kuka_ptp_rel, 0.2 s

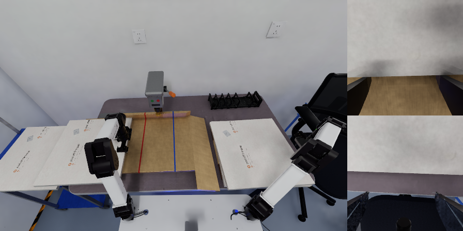R joints -51 133 126 -80 2 -145, 287 -665 81, -2 -5 -100, 100 7 -2, 88. L joints 10 106 85 -68 0 -82, 342 358 78, -2 -1 -100, 100 4 -2, 87. Camera -119 55 863, 67 2 -75, 0 -100 -3

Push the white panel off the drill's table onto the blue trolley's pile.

R: GRIP(87.8)
L: PTP_REL {A1 2.78, A2 0.80, A3 0.93, A4 0.24, A5 -0.91, A6 2.86}
L: GRIP(87.8)
